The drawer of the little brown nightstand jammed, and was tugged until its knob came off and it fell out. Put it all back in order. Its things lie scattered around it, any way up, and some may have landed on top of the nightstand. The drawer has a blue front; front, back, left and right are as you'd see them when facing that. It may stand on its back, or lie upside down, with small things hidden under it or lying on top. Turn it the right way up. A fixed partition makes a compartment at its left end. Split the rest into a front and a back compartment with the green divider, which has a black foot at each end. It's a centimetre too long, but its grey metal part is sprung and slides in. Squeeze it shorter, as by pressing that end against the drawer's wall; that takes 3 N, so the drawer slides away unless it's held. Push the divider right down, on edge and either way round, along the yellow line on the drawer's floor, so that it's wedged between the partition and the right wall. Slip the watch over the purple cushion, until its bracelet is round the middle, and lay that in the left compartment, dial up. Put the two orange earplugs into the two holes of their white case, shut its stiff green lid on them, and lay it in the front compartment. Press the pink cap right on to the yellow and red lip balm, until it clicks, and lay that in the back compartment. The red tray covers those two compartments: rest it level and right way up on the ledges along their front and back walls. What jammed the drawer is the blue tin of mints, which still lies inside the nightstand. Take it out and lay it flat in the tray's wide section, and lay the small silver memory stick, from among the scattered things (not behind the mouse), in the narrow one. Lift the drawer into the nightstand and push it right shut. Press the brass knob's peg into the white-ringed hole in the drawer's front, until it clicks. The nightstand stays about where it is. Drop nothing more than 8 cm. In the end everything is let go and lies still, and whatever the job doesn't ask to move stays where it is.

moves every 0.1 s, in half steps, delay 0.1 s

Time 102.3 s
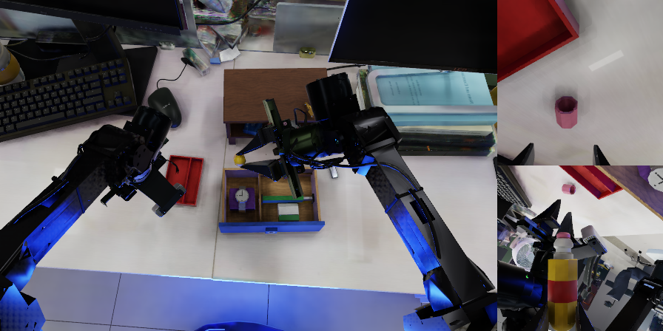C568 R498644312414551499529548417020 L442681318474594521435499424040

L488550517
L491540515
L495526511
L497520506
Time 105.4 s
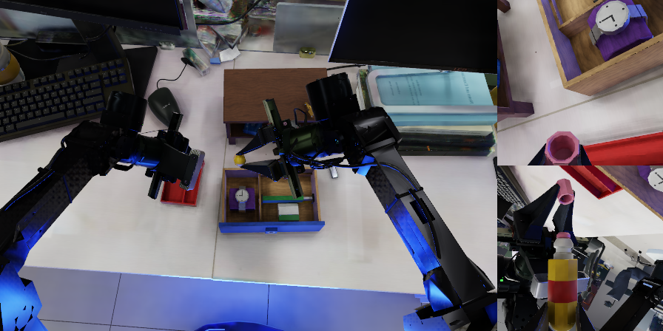C568 R498644312414551499529548417020 L481672322574566511472546415019

L600448500494498438490
L600440496497500452490
L567446491499500472490
L531456491499500486490
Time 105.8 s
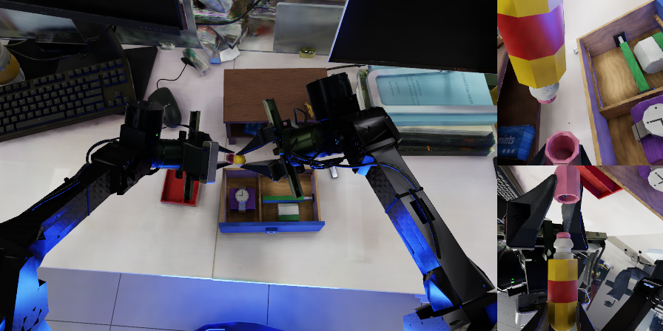C568 R498644312414551499529548417020 L498665321591541510488549413019

L508470495
L504478498
L506484497
L506484497
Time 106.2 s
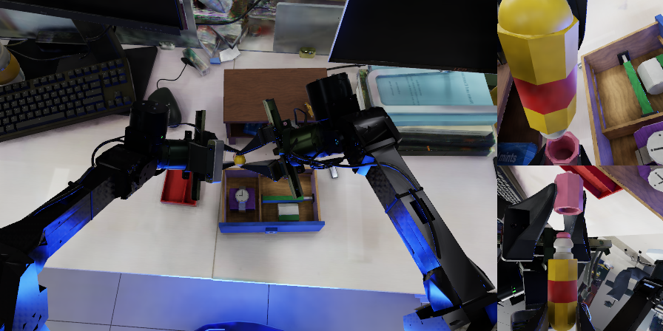C568 R498644312414551499529548417020 L498663321591540511489547413019

L504484498
L504486498
L502490500
L502496502
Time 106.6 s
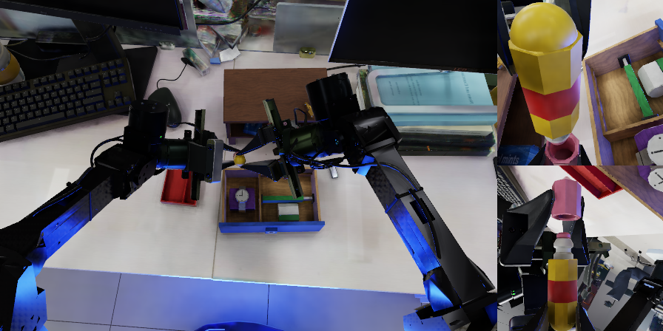C568 R498644312414551499529548417020 L498662321591539511489548413019

hold
hold
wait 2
L500492496
L499486492502500498490
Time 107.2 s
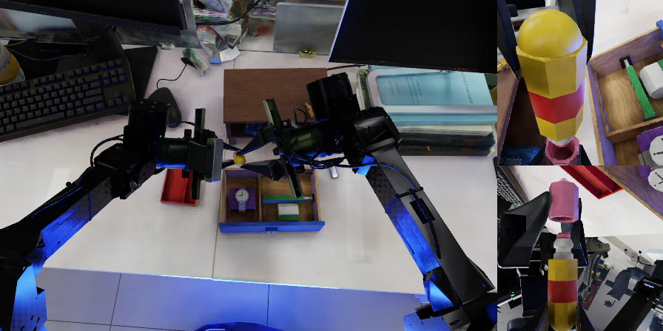C568 R498644312414551499529548417020 L498661321592539511490549413019

L499482488
L501486488
L501488488
L501486486
